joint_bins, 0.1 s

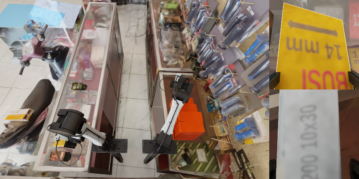R joints -23 159 95 19 -3 -4, 556 -377 20, 67 -23 -70, -31 -95 1, 92. L joints 77 110 16 39 -9 -10, 42 442 93, -1 59 -81, 100 0 -2, 70. Camera -154 13 1119, 51 0 -86, 2 -100 2

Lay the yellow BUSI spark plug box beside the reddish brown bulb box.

128 128 128 128 128 128 226 128 128 128 128 128 128 142
